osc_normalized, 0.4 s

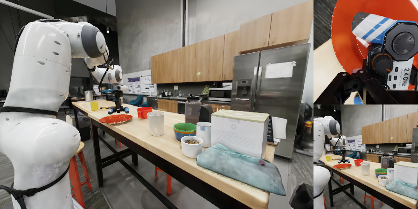R 545 303 86, -1 1 -100, 77 64 0, 58. Camera -87 -420 269, 85 51 -15, 51 -86 -4

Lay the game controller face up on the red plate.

[-0.001, 0.165, -0.271, -0.005, -0.001, -0.002, 0.60]
